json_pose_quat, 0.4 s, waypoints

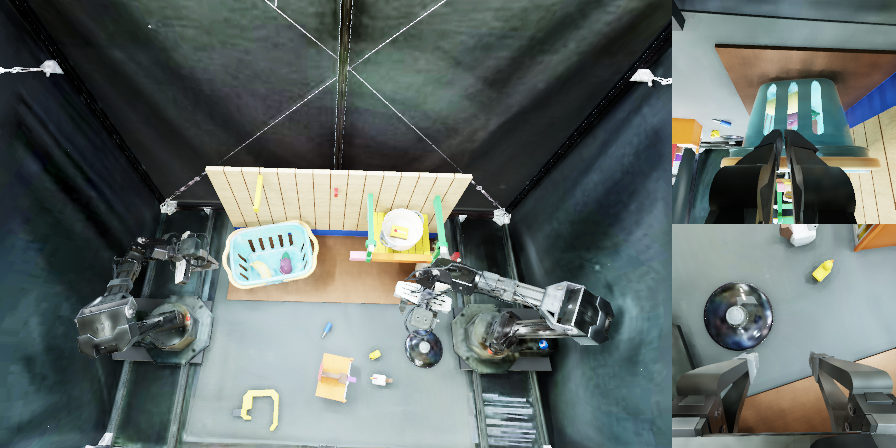R 43 -230 118, -35 14 -93, 31 95 3, 49. L 177 362 112, 4 -76 -65, 100 5 -1, 0. Camera -216 12 1228, 44 -1 -90, 2 -100 2
{"right": {"position": [0.043, -0.230, 0.118], "rotation": [0.185, -0.150, -0.970, -0.042], "gripper": 0.049}, "left": {"position": [0.177, 0.362, 0.112], "rotation": [0.301, 0.625, 0.660, -0.288], "gripper": 0.000}}

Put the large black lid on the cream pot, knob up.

{"right": {"position": [-0.009, -0.284, 0.068], "rotation": [0.241, 0.002, -0.970, -0.002], "gripper": 0.050}, "left": {"position": [0.178, 0.362, 0.113], "rotation": [0.301, 0.624, 0.661, -0.288]}}
